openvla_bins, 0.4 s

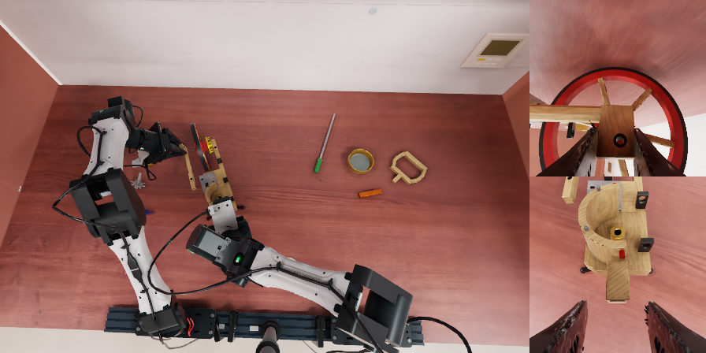R -99 121 830, -19 -30 93, 95 -30 10, 44. L -251 -82 941, 63 13 77, -31 -87 39, 25. Camera 934, -1 -38 -93

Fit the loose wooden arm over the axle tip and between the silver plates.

128 128 128 128 128 128 125 129 128 129 128 128 128 0
